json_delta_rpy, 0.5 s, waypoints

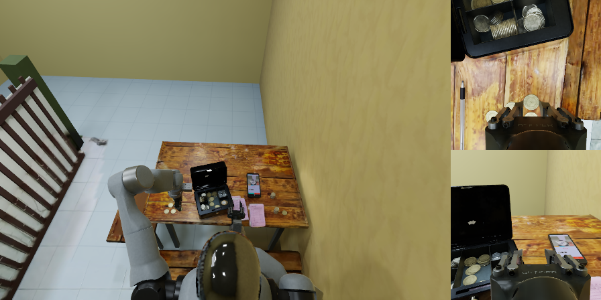R 501 -56 122, 95 -1 -30, -1 -100 0, 39. L 489 268 38, 0 0 -100, -100 -7 0, 28. Camera -117 16 1252, 66 0 -75, 3 -100 3

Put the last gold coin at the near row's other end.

{"right": {"rotation": {"roll": -0.1, "pitch": 0.0, "yaw": 0.0}}, "left": {"position": {"x": -1.0, "y": 3.2, "z": -18.6}, "rotation": {"roll": -0.5, "pitch": 0.0, "yaw": -0.6}, "grip": 0.00}}
